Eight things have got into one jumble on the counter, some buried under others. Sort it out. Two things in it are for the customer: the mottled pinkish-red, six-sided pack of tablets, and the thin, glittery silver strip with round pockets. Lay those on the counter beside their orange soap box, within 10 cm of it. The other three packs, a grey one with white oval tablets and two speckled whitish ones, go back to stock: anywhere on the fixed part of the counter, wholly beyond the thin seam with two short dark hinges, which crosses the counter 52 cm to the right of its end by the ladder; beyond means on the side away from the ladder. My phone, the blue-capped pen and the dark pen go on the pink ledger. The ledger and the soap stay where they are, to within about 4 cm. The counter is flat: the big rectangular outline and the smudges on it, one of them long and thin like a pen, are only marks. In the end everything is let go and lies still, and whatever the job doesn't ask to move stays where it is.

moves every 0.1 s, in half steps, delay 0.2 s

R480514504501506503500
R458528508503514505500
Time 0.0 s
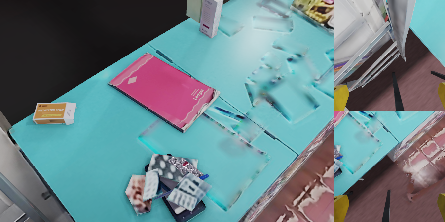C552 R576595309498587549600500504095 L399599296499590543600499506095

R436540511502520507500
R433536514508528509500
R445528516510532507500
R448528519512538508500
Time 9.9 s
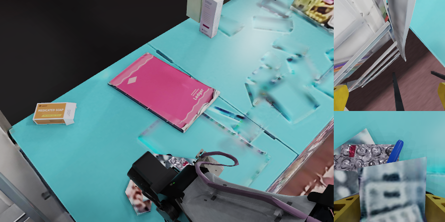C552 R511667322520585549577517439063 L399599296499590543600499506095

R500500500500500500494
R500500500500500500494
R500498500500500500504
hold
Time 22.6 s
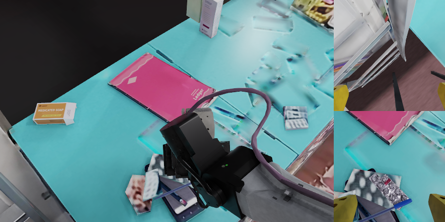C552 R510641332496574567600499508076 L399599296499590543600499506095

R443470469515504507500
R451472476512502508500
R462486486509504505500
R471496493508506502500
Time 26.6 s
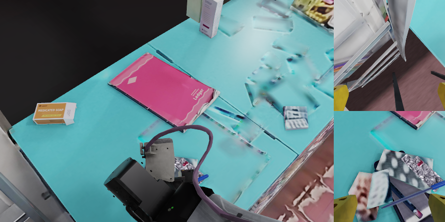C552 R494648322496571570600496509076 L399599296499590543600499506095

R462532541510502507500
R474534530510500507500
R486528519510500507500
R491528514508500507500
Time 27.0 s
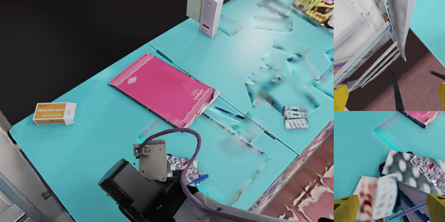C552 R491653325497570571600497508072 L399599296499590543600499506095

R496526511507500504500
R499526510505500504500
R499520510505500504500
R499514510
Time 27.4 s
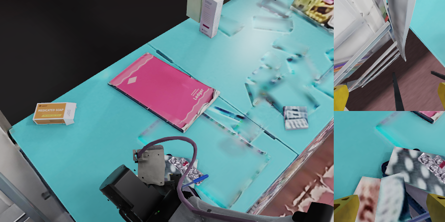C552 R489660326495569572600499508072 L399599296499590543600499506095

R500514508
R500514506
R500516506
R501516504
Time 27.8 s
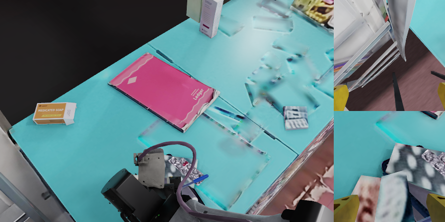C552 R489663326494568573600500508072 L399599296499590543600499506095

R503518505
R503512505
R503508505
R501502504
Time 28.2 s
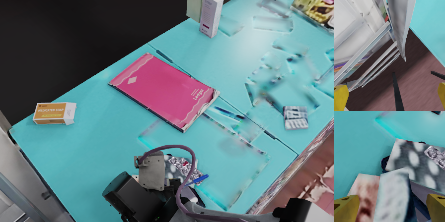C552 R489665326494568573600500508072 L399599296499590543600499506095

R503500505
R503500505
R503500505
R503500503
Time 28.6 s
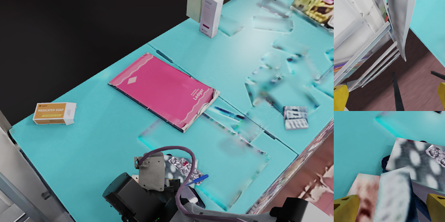C552 R488666326494568573600501508072 L399599296499590543600499506095

R503500503
R503500505
R505500506
R505500506
R503500503
R503500503
R503500503
R505500506
R505500506
R503500503
R503500503
R503500503
R505500506
R503500505
R503500503
R503500503
R505500506
R505500506
R503500505
R503500503503500499494
R503500503503500499494
R503500505503500499489
R505500506503500499489
R505500506503500499489
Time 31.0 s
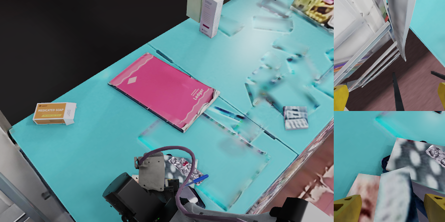C552 R488666326494568573600501508064 L399599296499590543600499506095

R505500506503500499489
R505500506503500499489
R505500506503500499489
R503500503503500499489
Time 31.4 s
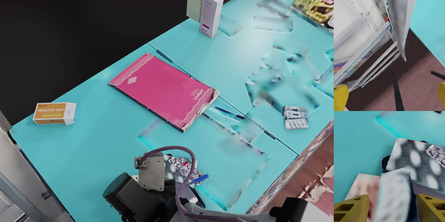C552 R488666326493567574600501508047 L399599296499590543600499506095

R504502501501500498489
R502502501500502500489
R502502501500502500494
R502502501500502500494
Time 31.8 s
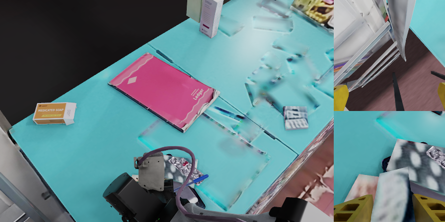C552 R488666327493567574600500509041 L399599296499590543600499506095

R502502501500500500494
R502502501500500500504
hold
hold
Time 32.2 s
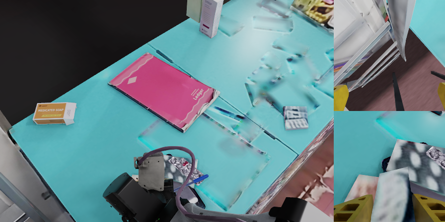C552 R488666327493567574600500509041 L399599296499590543600499506095

hold
R499480502501500503500
R496460505505500506500
R493428508507500511500
R489396513512500516500
R499378529513502519500
R510374543514502521500
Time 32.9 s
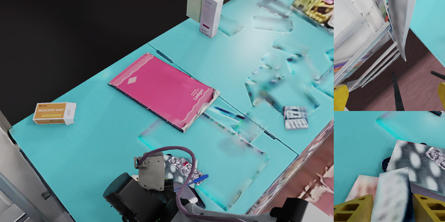C552 R488664327493566575600501509041 L399599296499590543600499506095

R531402556508502515500
R546430561503498509500
R540448552500496506500
R541456551498494506500
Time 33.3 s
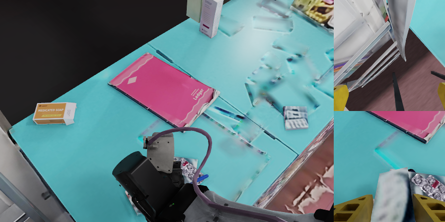C552 R491653332491562578600507506041 L399599296499590543600499506095

R537456549500492506500
R541454555500492506500
R524450543501492509500
R524448545503492509500
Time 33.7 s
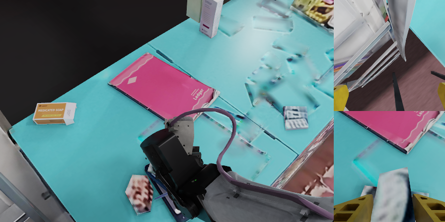C552 R503653342495565576600505503041 L399599296499590543600499506095

R527450548504492508500
R537454556502492507500
R527456546502492507500
R529462549501492504500
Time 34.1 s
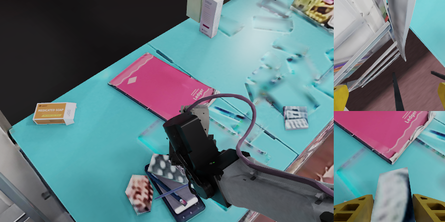C552 R512652349495566575600505503041 L399599296499590543600499506095

R529470549499492504500
R537476556497492503500
R529482543497492503500
R533488542497492501500
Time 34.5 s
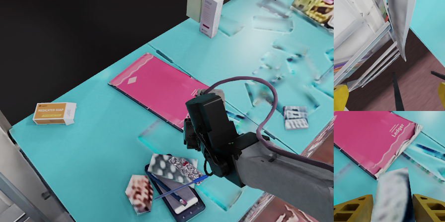C552 R520649357495566575600505502041 L399599296499590543600499506095

R532488546496492501500
R538484558497492503500
R529482547499492504500
R534482544497492503500
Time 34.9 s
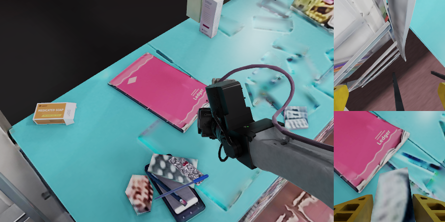C552 R528649364496568573600504501041 L399599296499590543600499506095

R534484546496492501500
R538484558496492501500
R527486542497492503500
R536488540497494503500
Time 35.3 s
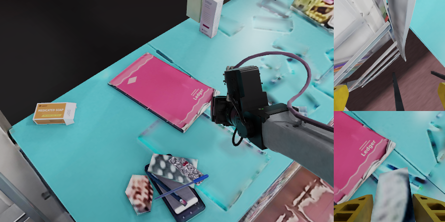C552 R537649372497569572600503501041 L399599296499590543600499506095

R537488543495492503500
R545484558496492501500
R530484543497492501500
R536486539497494501500
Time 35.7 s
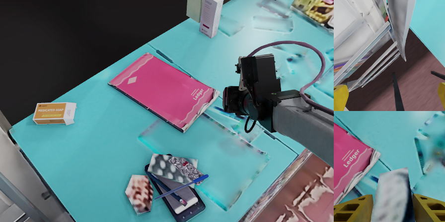C552 R544650378499571571600502500041 L399599296499590543600499506095

R537490541495494503500
R543488556495492503500
R529488541497492503500
R537496535493494502500
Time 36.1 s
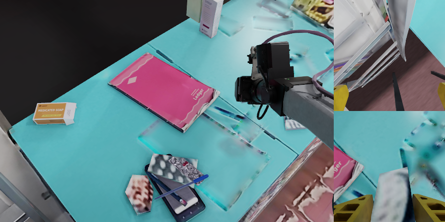C552 R554649388500572570600500499041 L399599296499590543600499506095

R539502537491494501500
R532502544493494502500
R528526532491492503500
R528546519484494503500
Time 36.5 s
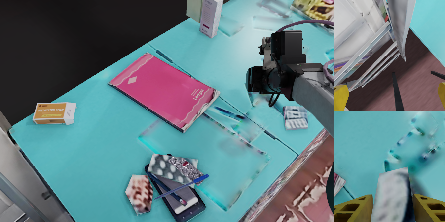C552 R563650396502573568600499498041 L399599296499590543600499506095

R513536511488494505500
R499540502488494505500
R489534494490492505500
R487530500494494506500
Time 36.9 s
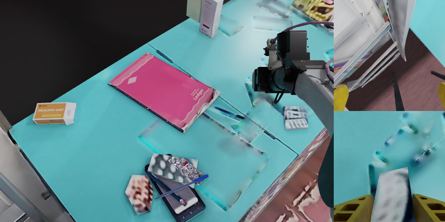C552 R569658399503577563600498498041 L399599296499590543600499506095

R487528502496494507500
R486514504498494506500
R486508504498494506500
R486502506500494506500
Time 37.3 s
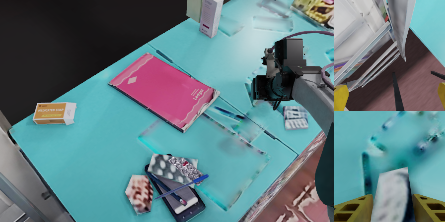C552 R569665398502581559600498499041 L399599296499590543600499506095

R487506507500496506500
R486506506500496506500
R487504507500496506500
R487504507500496506500
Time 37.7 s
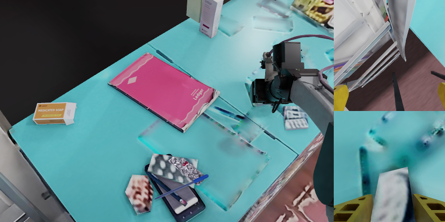C552 R569668397502582558600498499041 L399599296499590543600499506095

R487500507500496506500
R487496508502496507500
R487494508502496507500
R487494507502496507500
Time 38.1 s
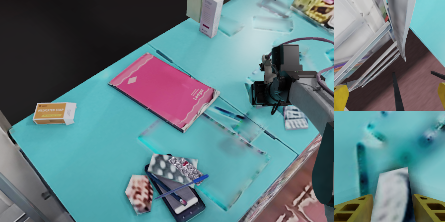C552 R569670397502582556600498499041 L399599296499590543600499506095

R487494507502496507500
R487494507502496507500
R486494506502496507500
R486494506502496507500
R487494507503496505500
R489494507
R492494506
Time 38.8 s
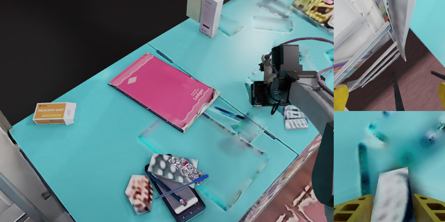C552 R569670397501582557600499500041 L399599296499590543600499506095

R492494506
R492494506
R489494507
R490494505
R492494506
R494494506
R496494507
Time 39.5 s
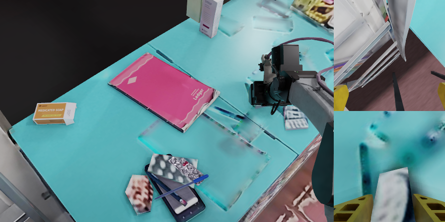C552 R568670397501582557600499500041 L399599296499590543600499506095

R496494507
R494494506
R494494505
R494494505
R496494505
R494494505
R494494505
R494494505
R496494505501498503522
R496494505501498503522
R496494505501498503514
R495494503
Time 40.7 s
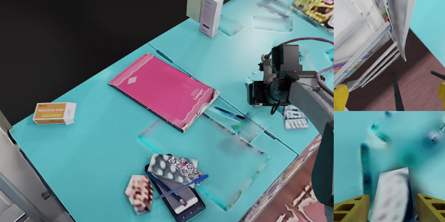C552 R568670397500582557600500501048 L399599296499590543600499506095

R497494503
R497494503
R496466505506500502500
R496438507510500501500
R497396510516500501500
R498352512523500501500
R498356512523500501500
R495334509527496500500
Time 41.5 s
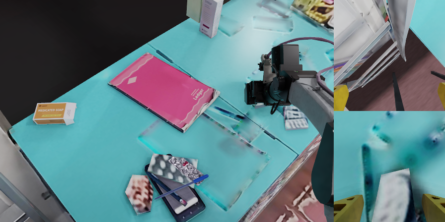C552 R568669398499582557600500501062 L399599296499590543600499506095

R491330503529492501500
R479348485527482502500
R468370469524474503500
R454408452520462504500
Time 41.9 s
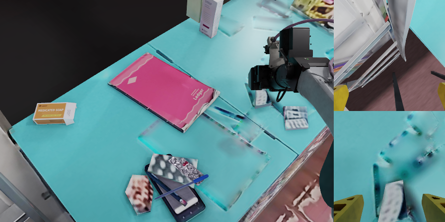C552 R567653399498576565600500503062 L399599296499590543600499506095

R445432447519452506500
R438446445521446507496
R434446444523442505500
R433438446525440506495
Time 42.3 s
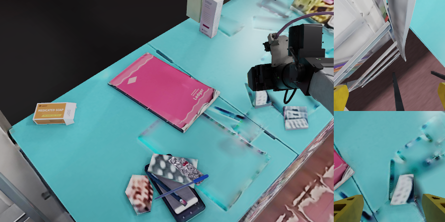C552 R562645391485573567598502520061 L399599296499590543600499506095

R433432446527440506500
R433432446527440506500
R433438439527440508500
R432444435525440508500
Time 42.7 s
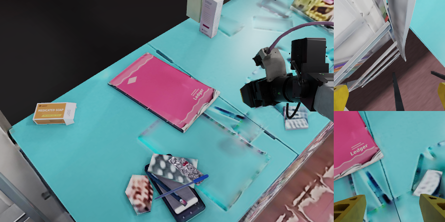C552 R553645381465570563589504545057 L399599296499590543600499506095

R432448430523438507500
R432448428523438507495
R431450426520438508495
R431454420518438508495
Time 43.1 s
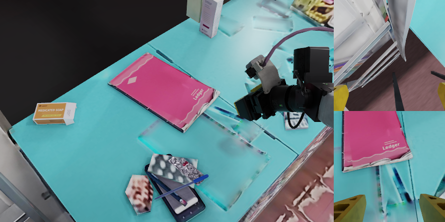C552 R545643372447564555574503568056 L399599296499590543600499506095

R429460413516438509500
R424464407514436509500
R426464403512436508500
R426464403512436508500
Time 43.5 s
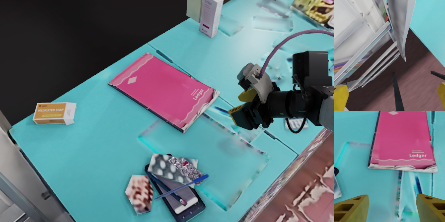C552 R538641365434560545556499583050 L399599296499590543600499506095

R428464402512436510500
R432460403512438510494
R433458406512438510494
R435462406509438511495
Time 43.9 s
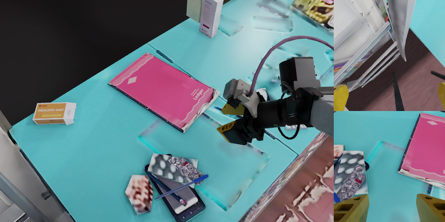C552 R527642353421557524526495597049 L399599296499590543600499506095

R435470406507438511500
R438482403503440511500
R439490399499440510500
R444494399495442509500
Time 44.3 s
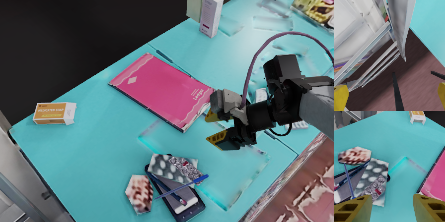C552 R518637343416554505497485599043 L399599296499590543600499506095

R448492406495446509500
R465490424493462508500
R476500436487472507500
R483504447486480506500
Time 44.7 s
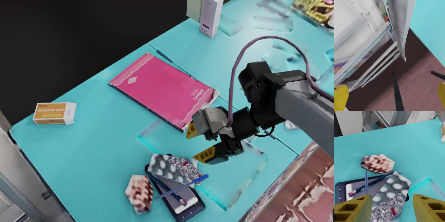C552 R510639334417554486472481594043 L399599296499590543600499506095

R483510455484482505500
R483504459484486505500
R487500467484490505500
R492496472484496503500
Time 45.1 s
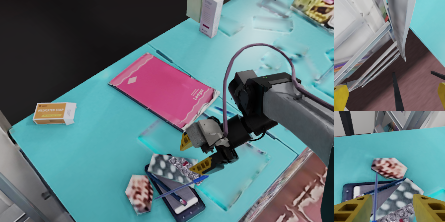C552 R507643328419553475459481589043 L399599296499590543600499506095

R493496475484498503500
R493500475484498503500
R493504475482498503500
R493508475482498503500
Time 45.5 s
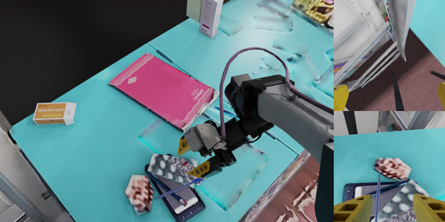C552 R507645327420553472457481588043 L399599296499590543600499506095

R493504475482498503500
R493498475484498503500
R493492477486498504500
R493490477486498504500
